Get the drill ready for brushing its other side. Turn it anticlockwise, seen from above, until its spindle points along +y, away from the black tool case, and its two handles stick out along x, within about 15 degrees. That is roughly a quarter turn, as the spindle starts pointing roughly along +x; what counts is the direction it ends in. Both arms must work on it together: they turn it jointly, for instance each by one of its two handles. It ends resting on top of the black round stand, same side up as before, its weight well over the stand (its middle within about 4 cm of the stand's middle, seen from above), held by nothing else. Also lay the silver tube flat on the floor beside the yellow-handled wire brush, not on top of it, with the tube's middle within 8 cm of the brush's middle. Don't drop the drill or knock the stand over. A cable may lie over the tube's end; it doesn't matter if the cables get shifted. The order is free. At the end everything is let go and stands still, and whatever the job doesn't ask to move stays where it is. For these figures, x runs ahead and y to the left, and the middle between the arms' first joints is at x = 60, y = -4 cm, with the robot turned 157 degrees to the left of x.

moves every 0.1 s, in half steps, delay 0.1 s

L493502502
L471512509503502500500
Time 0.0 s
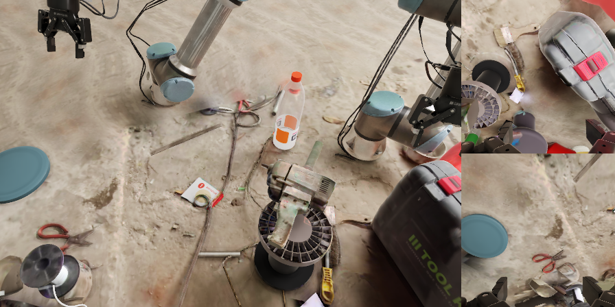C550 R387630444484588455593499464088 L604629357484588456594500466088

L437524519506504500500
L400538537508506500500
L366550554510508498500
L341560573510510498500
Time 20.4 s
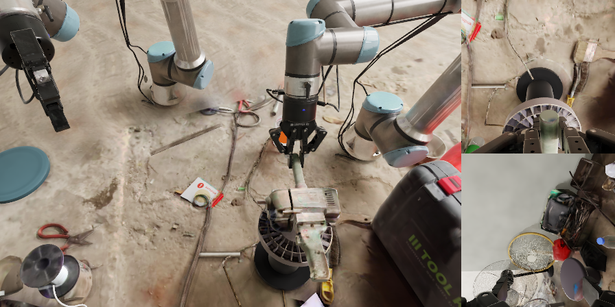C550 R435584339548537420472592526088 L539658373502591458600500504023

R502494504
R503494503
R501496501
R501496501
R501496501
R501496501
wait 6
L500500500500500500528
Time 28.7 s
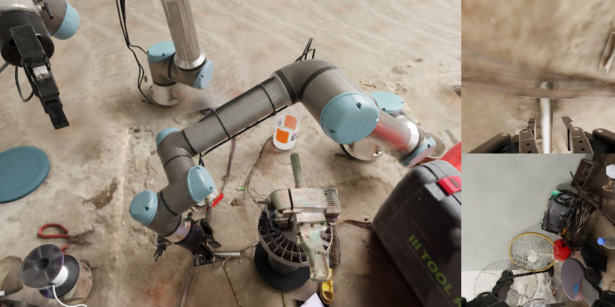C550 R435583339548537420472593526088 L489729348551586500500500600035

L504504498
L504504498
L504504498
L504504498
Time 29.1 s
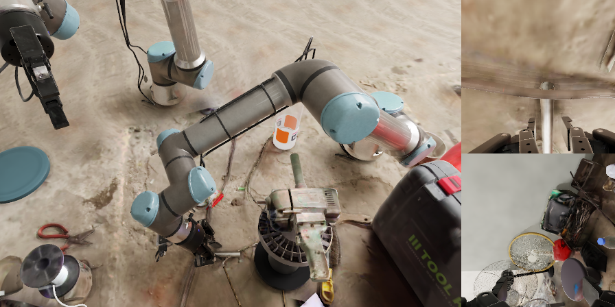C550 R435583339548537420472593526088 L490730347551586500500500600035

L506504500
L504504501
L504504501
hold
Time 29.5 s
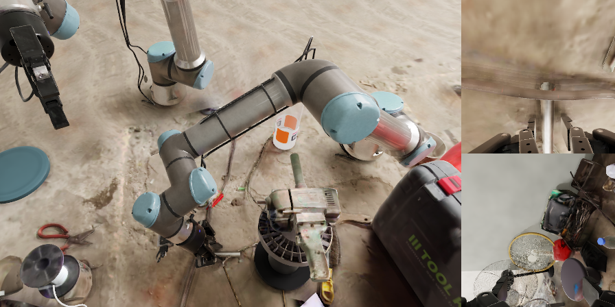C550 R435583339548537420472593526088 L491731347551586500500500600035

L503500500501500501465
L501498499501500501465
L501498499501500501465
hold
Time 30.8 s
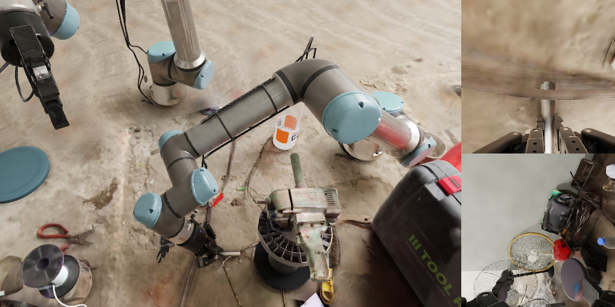C550 R435583339548537420472593526088 L491731347550587500500500600015

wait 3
L510496501
L521492500
L537458504
L550420507
L558388531500512500490
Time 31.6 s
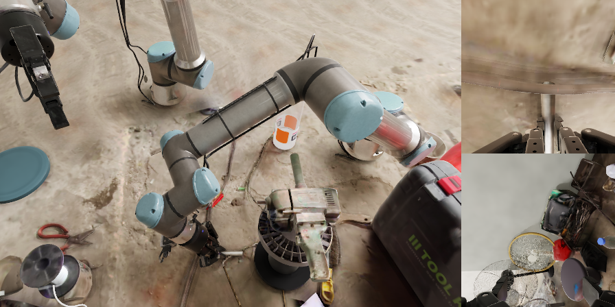C550 R435583339548537420472593526088 L494729348550586501500499600015

L564368555501526499490
L564366587501538499490
L563368613503546497490
L548402594501538499490
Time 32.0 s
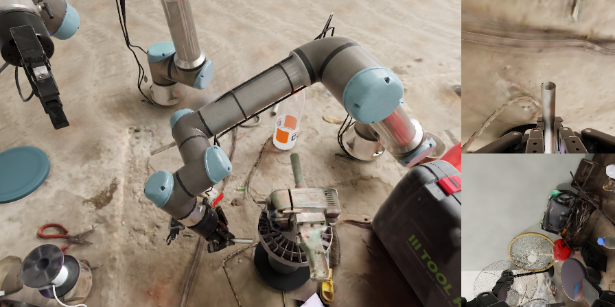C550 R435583339548537420472593526088 L501714355551586496511499599015

L555408600501540499490
L561410606503542497490
L577402612503546497490
L589396617503550497490
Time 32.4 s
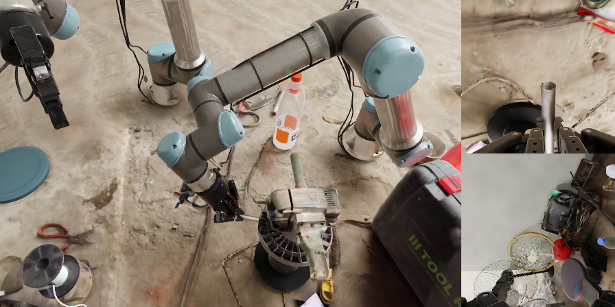C550 R435583339548537420472593526088 L508702367550586488528497596015

L573418589503538497490
L584418586503540497490
L592414583503540497490
L609406582501546496490
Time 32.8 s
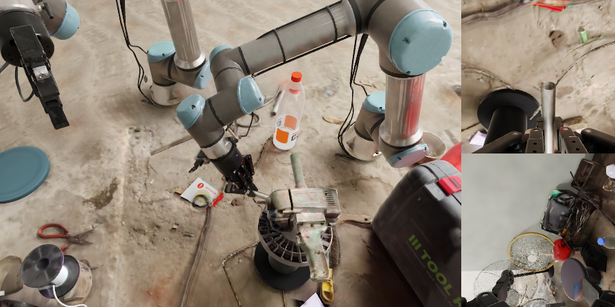C550 R435583339548537420472593526088 L517692379549585480544495590015

L624398584501550496490
L600420562501538499490
L608418554501540499490
L616416547503540497490
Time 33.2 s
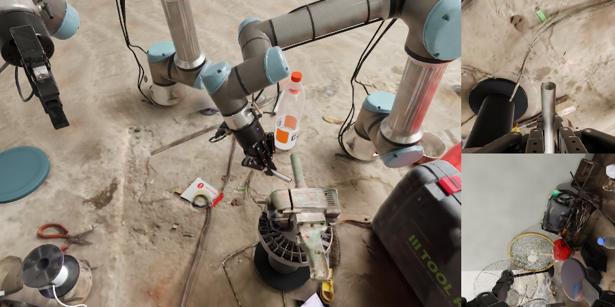C550 R435583339548537420472593526088 L531681388545585472560494580015

L630408541503546497490
L645400536503550497490
L615422525503540497490
L618420515503540497490
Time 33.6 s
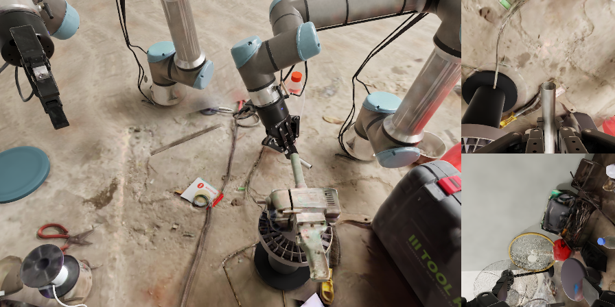C550 R435583339548537420472593526088 L546669393541585465573492567015

L625418507503542497490
L639408495503546497490
L649400486503550497490
L617422486501538499490
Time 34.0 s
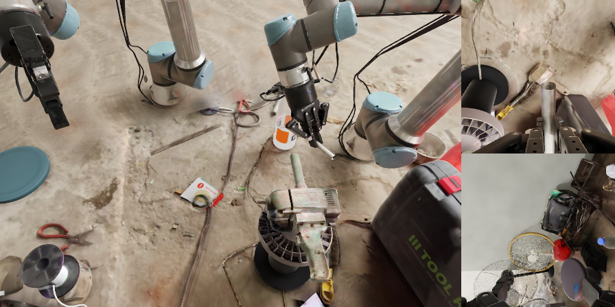C550 R435583339548537420472593526088 L561659394535585460584491553015

L618422474501540496490
L620418465501540496490
L628410450501546496490
L635400439503550497490
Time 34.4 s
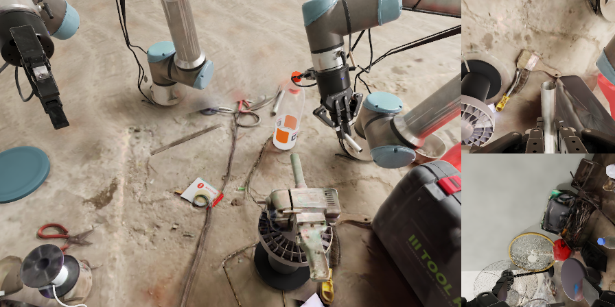C550 R435583339548537420472593526088 L575649390529584455592489538015

L605422449501538499490
L604418438503540497490
L604416429503540497490
L607406410503546497490
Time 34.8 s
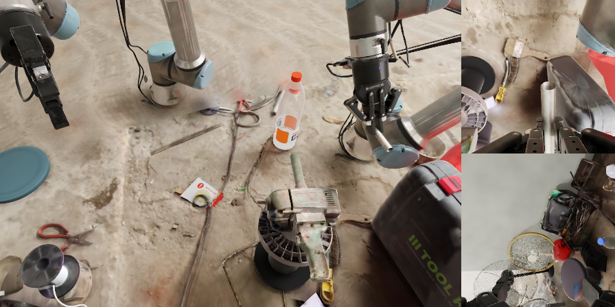C550 R435583339548537420472593526088 L589639383522585452597487521015

L608398398503548497490
L585418417501538499490
L580414408500540497490
L577412399500540497490
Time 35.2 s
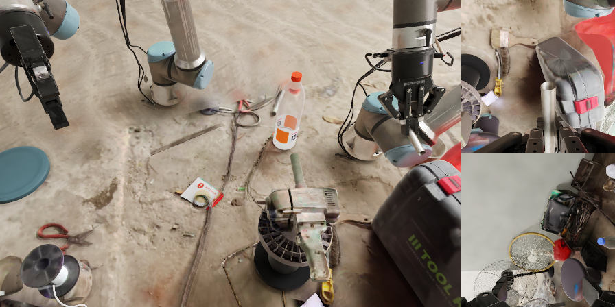C550 R435583339548537420472593526088 L600628372514585450599485502015

L569408390500542497490
L564408383500544497490
L547428408499534499490
L533450436499522499490
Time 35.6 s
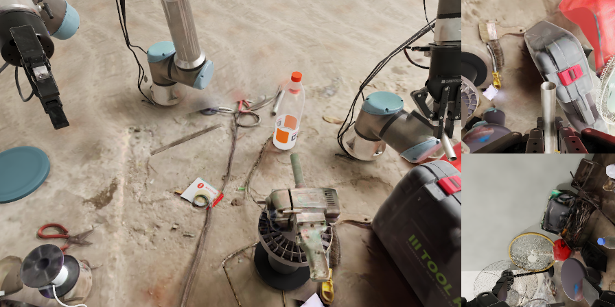C550 R435583339548537420472593526088 L608618359506586449598484485015

L519470464499512499490
L509484481
L505492491
L501496496
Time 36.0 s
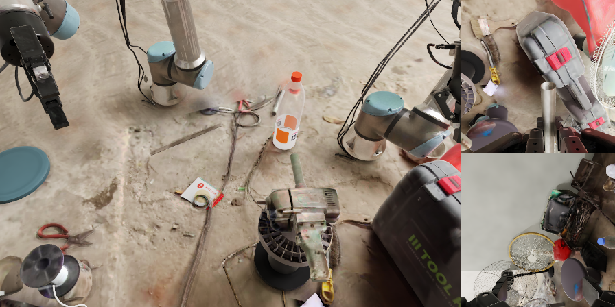C550 R435583339548537420472593526088 L610614355504586449597484480015

hold
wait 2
L496502496
L485514487
L467536471
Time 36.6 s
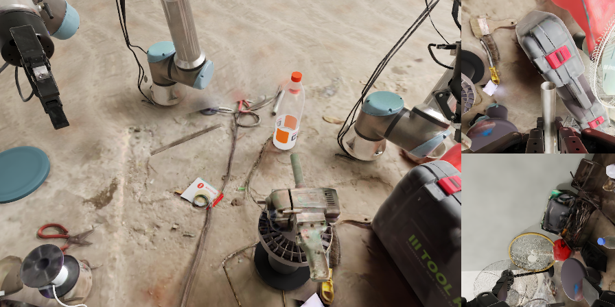C550 R435583339548537420472593526088 L610614355504586448597484480015

L448566453
L428596436
L412628424
L402658415
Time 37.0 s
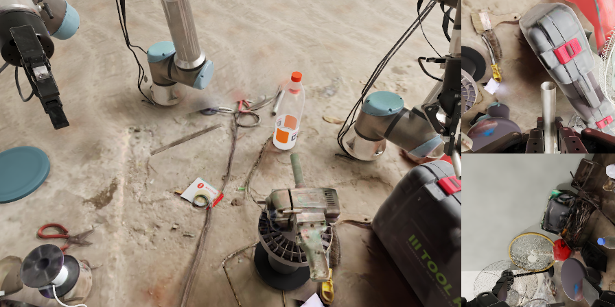C550 R435583339548537420472593526088 L603623348504586448597484480015

L397686414
L399710418
L407730424
L432682447
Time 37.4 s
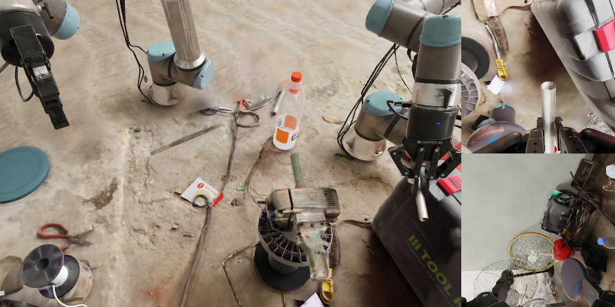C550 R435583339548537420472593526088 L590645338504586448597484480015

L444692458
L456700471
L465720482
L477732493
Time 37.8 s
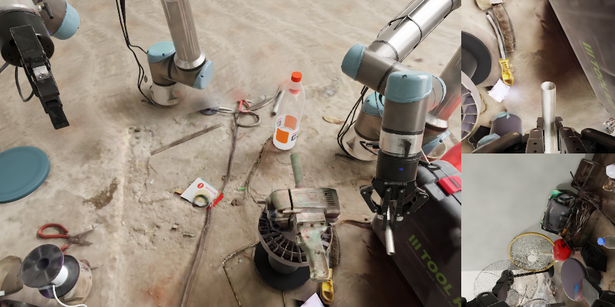C550 R435583339548537420472593526088 L583669332504586448597484480015

L492732506
L507720519
L521702530
L530678538
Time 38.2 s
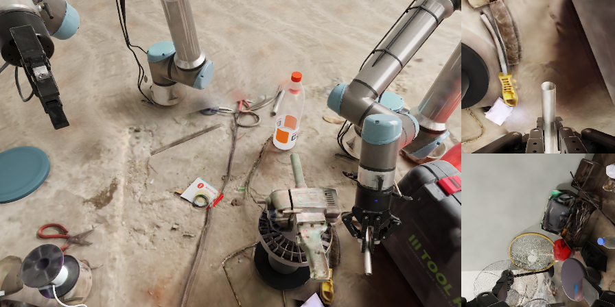C550 R435583339548537420472593526088 L582696333504586448597484480015

L536652540
L536624540
L533596535
L526566528
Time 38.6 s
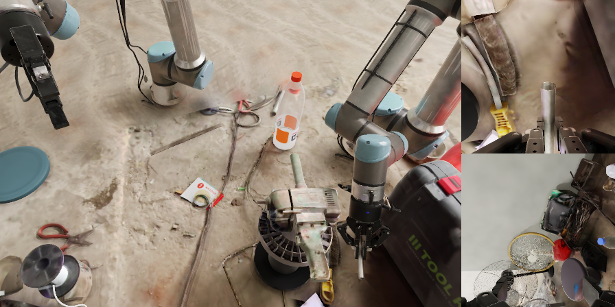C550 R435583339548537420472593526088 L586714337504586448597484480015

L518542519
L511524512
L505512507
L503506503
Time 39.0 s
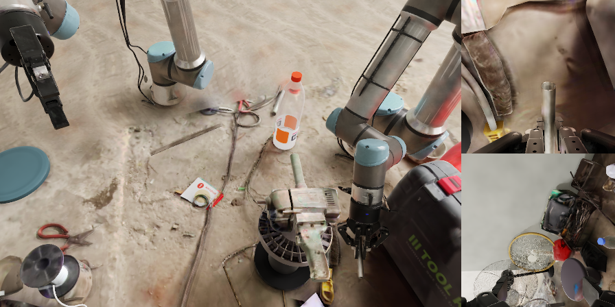C550 R435583339548537420472593526088 L588719339504586448597484480015

L503504503
L501502501
hold
L493506496
L484512491
L478516486
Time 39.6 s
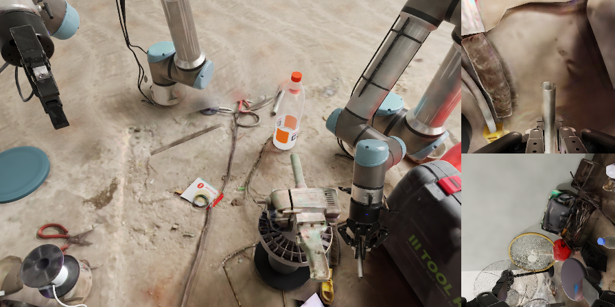C550 R435583339548537420472593526088 L588720339504586449597484480015

L472518483
L472518483499498501490
L475516483
L479514487
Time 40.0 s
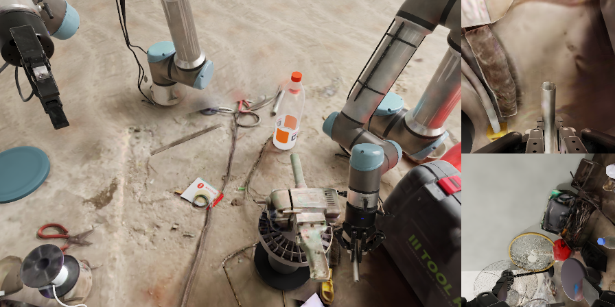C550 R435583339548537420472593526088 L585722337504586448597484480015

L485516489
L490518493
L494518497
L496518499
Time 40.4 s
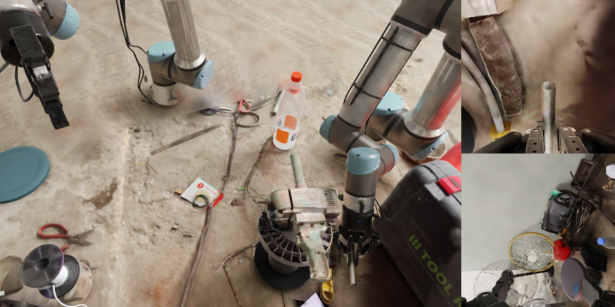C550 R435583339548537420472593526088 L583724336504585448597484481015

L497518500
L500518500
L500518500
L501516501
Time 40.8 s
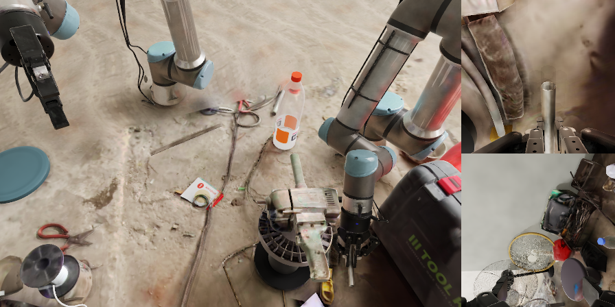C550 R435583339548537420472593526088 L583726336504585448597484481015

L501514501
L501512501
L501512501
L501510501
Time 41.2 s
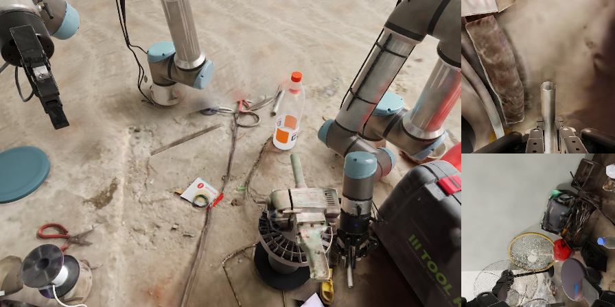C550 R435583339548537420472593526088 L583727336504585448597484481015

L501510501
L501510501
L501510501
L501510501
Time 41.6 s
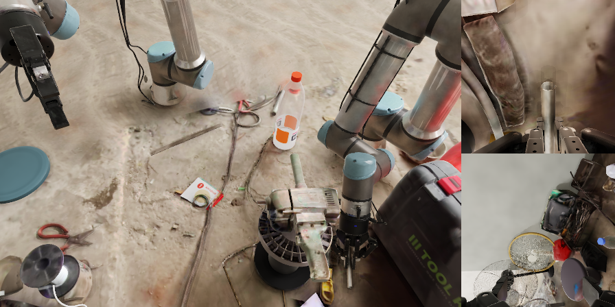C550 R435583339548537420472593526088 L583729336504585448597484481015

L501508501
L501508501
L500508500
L500510500
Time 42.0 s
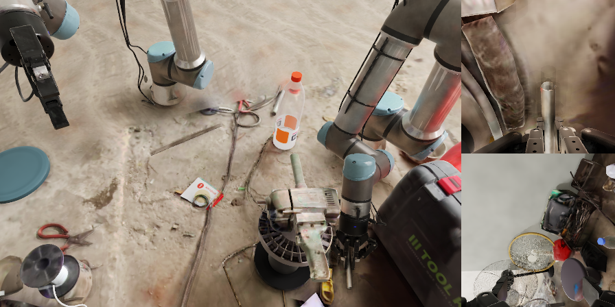C550 R435583339548537420472593526088 L583730336504585448597484481015

L501508501
L501506501
L501504501
hold
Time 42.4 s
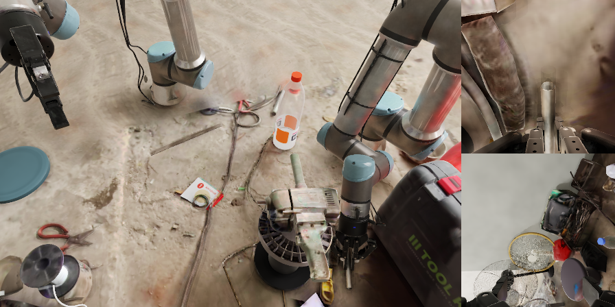C550 R435583339548537420472593526088 L582730336504585448597484481015

hold
hold
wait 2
L500500500500500500515
L500500500500500500515
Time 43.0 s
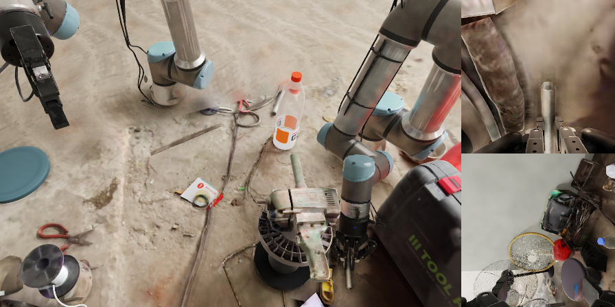C550 R435583339548537420472593526088 L583731336504585448597484481015

L499500501500500500515
L499500501500500500515
L500500500500500500513
L500500500
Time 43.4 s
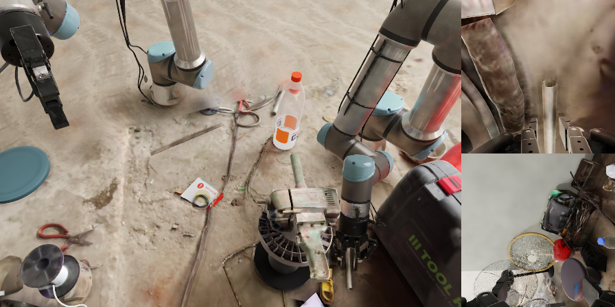C550 R435583339548537420472593526088 L583731336504585448597484481030

L499498499
hold
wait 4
L500474500
L500450500
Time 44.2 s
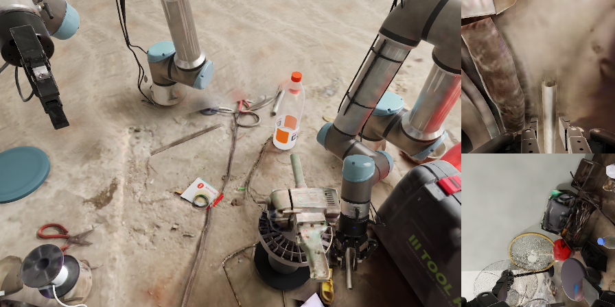C550 R435583339548537420472593526088 L583730336504585448597484481030

L500406500
L500372500
L501350501
L501338501
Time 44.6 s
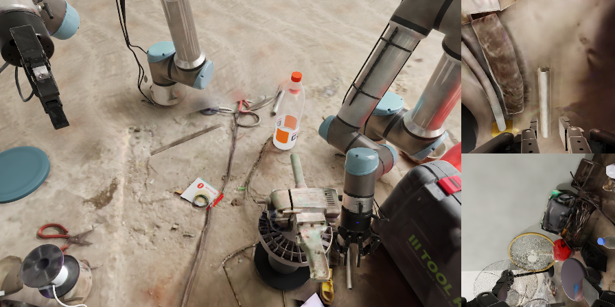C550 R435583339548537420472593526088 L582719336504585448597484481030

L503374503
L503414503
L503452503
L501476501
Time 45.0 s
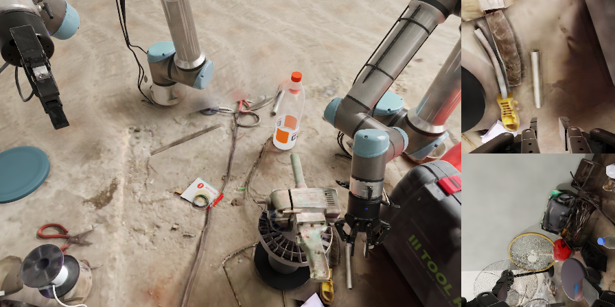C550 R435583339548537420472593526088 L583704336504585448597484481030

L500490500
hold
hold
hold
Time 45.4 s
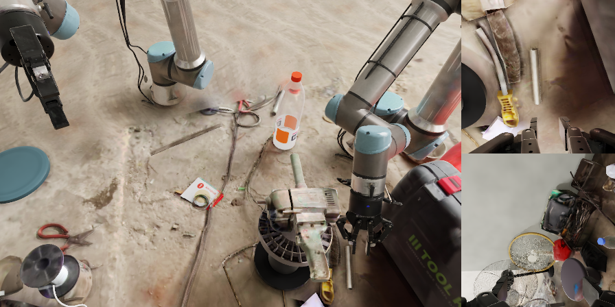C550 R435583339548537420472593526088 L583703336504585448597484481030

hold
hold
hold
hold
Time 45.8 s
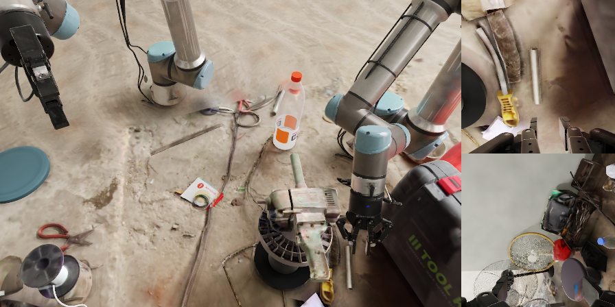C550 R435583339548537420472593526088 L583703336504585448597484481030

hold
hold
hold
hold
